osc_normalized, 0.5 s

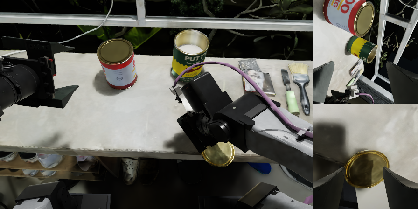R 195 -142 61, 40 2 -92, 53 -82 22, 60. L 278 200 241, 82 -11 -57, 56 -7 82, 87. Camera -9 -7 586, 50 2 -87, 2 -100 -1

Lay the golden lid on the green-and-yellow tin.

[-0.300, 0.031, -0.007, -0.616, -0.135, 0.243, -0.11, 0.000, 0.000, 0.000, 0.000, 0.000, 0.000, -0.99]
